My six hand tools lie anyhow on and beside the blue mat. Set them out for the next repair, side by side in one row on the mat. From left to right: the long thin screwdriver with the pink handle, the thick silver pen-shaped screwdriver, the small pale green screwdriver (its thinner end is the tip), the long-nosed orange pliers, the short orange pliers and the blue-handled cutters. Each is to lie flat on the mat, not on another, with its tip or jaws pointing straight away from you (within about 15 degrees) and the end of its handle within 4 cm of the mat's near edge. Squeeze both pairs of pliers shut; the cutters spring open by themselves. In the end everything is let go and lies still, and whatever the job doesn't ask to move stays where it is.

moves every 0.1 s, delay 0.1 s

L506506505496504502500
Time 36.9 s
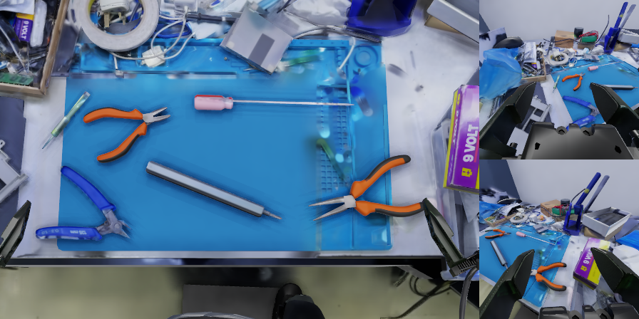C579 R567669275460525588591503541082e560680208 L434674275540527588591498459082e442685211

L512512511493509504500
L518518516489513507500
L521521519487515508500e478485507
L523522519487516509500e476482510
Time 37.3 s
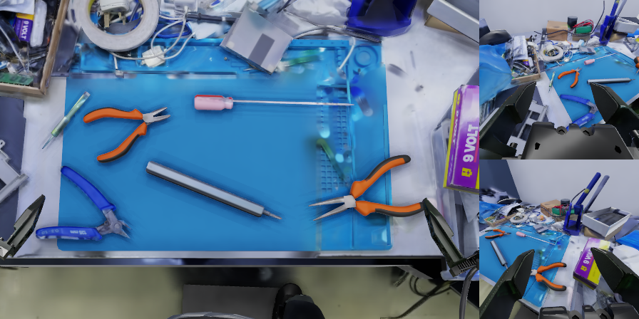C579 R567669275460525588591503541082e560680208 L439679280548540578586499448082e439682213

L526523519487518508500
L526523519488517509500
L523523519488516511500
L521524518488516512500
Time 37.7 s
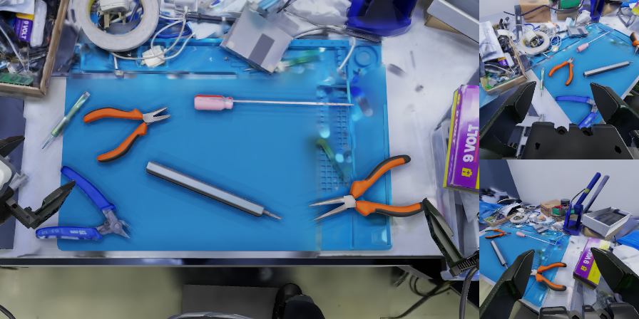C579 R567669275460525588591503541082e560680208 L448687287557557559572499431082e432676220

L520525519489516512500
L520525518489516513500
L520525518490515514500e500482534
L511517511493510510500e499486522
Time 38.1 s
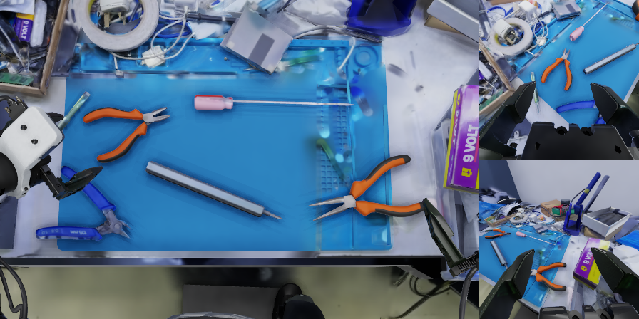C579 R567669275460525588591503541082e560680208 L456694294557572539557499418082e431672231

L510516509495509509500
L511512510496509508500
L511509514497509509500
L506508509497506506500
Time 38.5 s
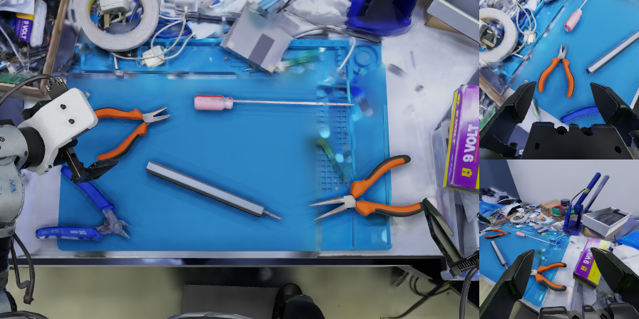C579 R567669275460525588591503541082e560680208 L460700297554580527547499412082e432668239

L504507508498504505500
L504504508500504504500
L505502509501504504500
L504501508501503504500e502492509
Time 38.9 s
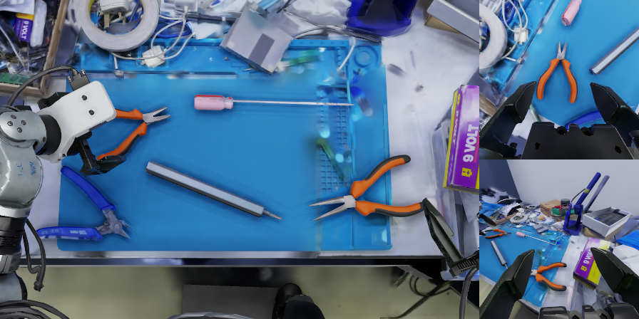C579 R567669275460525588591503541082e560680208 L462703298551584521542498409082e435667243

L503500508501503503500e502491509
L504499508500503502500
L504499508500503502500
L504498508
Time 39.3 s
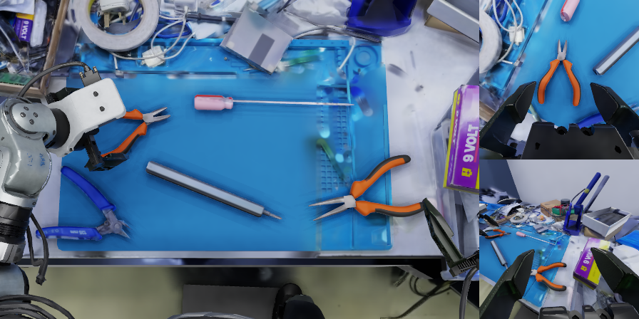C579 R567669275460525588591503541082e560680208 L463705300548586518538498408082e436665245

L502497506
L501495506
L501493506
L501493506
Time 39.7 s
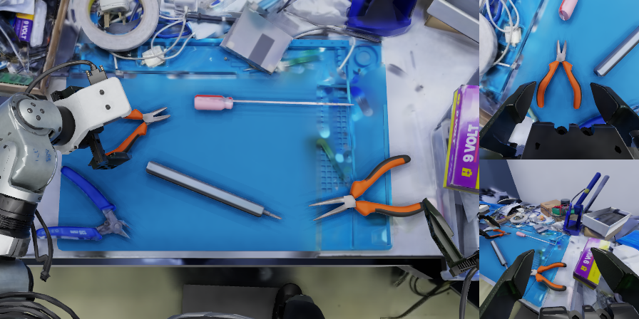C579 R567669275460525588591503541082e560680208 L463706299547587516537497407082e437665246

L501492506
L501492506
L500494505
L500496503
L500498502
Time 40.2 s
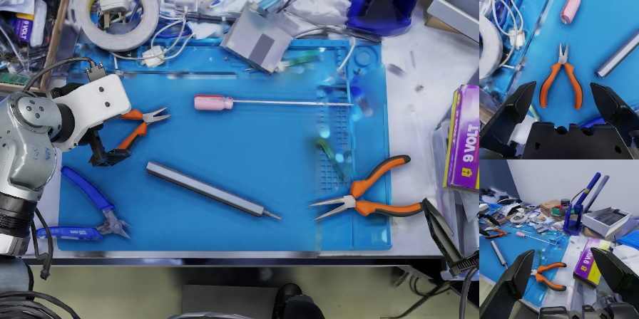C579 R567669275460525588591503541082e560680208 L463705301547586518537499407082e437665247

L500498501
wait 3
L500503500
L500505500
L500508500500501500500
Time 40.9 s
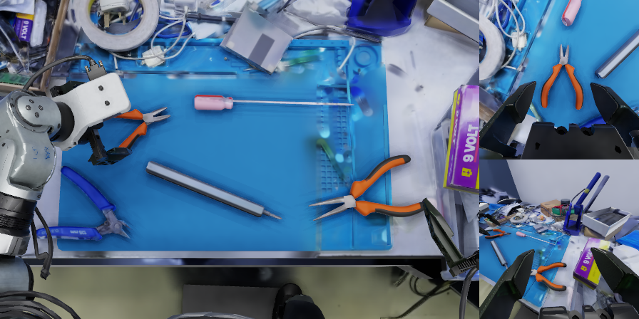C579 R567669275460525588591503541082e560680208 L464705301548586519537500407082e437665247

L500509499
L500510499
L500510499
L500511499
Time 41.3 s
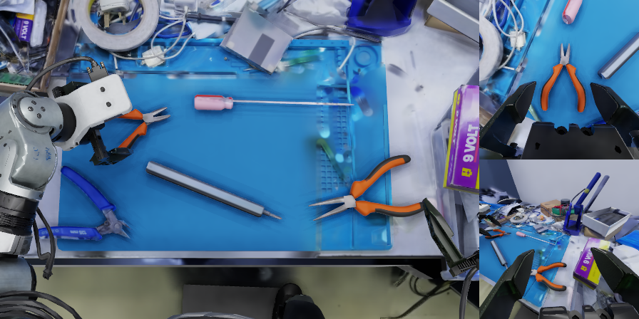C579 R567669275460525588591503541082e560680208 L464707301548586519537500407082e437666247

L500510498499501501500
L500510498
L499510498
L500511498
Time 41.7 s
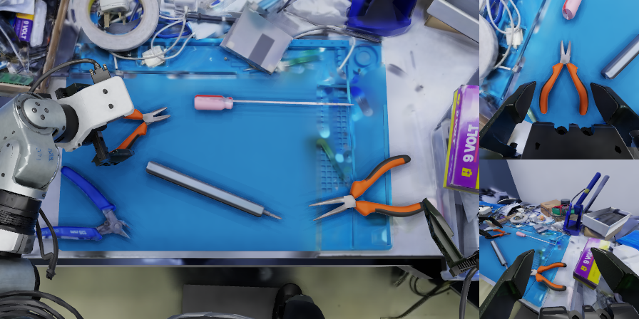C579 R567669275460525588591503541082e560680208 L464709302548586518536500407082e438666247

L500510498499501500500
L500507498
L499505498
L500503498
